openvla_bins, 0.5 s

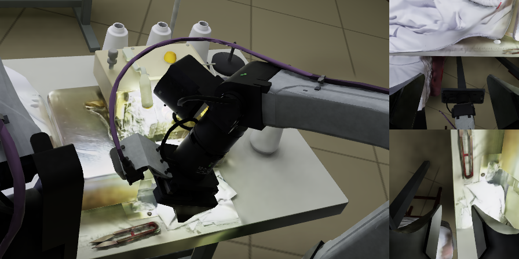R -28 116 788, -53 67 52, -33 -73 60, 42. L -295 -51 561, -36 31 88, 90 -12 41, 87. Camera 714, 22 -72 -66

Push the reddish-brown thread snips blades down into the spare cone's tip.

104 140 140 130 127 116 122 128 128 128 128 128 128 255
